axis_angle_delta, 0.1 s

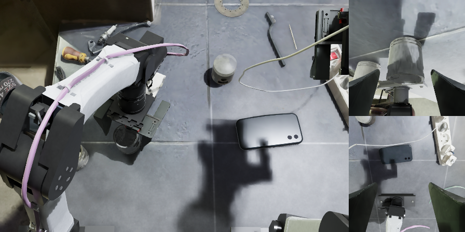R 271 -275 317, 45 0 -89, 0 -100 0, 87. L 231 108 59, -19 8 -98, -40 -92 0, 87. Camera -2 -6 848, 34 1 -94, 1 -100 0

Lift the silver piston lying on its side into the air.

left position: -0.1 0.1 -0.8; rotation: 0.32 0.63 -0.71 0.3
